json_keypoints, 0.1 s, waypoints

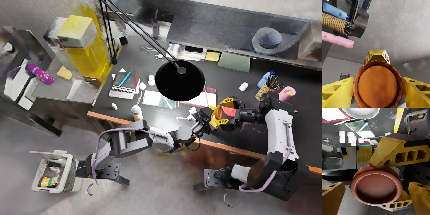R 244 -237 229, 28 84 -47, -95 32 1, 85. L 243 -220 221, 65 -72 24, 18 46 87, 62. Camera -99 -1 908, 46 3 -89, 7 -100 0
{"right": {"points": [211.1, -337.3, 285.3, 293.7, -253.5, 228.1, 194.6, -220.1, 229.4]}, "left": {"points": [165.3, -133.1, 191.7, 250.6, -200.9, 256.3, 235.9, -238.1, 185.1]}}

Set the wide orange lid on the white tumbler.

{"right": {"points": [211.2, -337.1, 286.3, 279.7, -249.3, 228.5, 210.5, -225.2, 229.6]}, "left": {"points": [166.2, -132.6, 190.7, 249.7, -203.4, 251.4, 236.8, -236.0, 189.7]}}
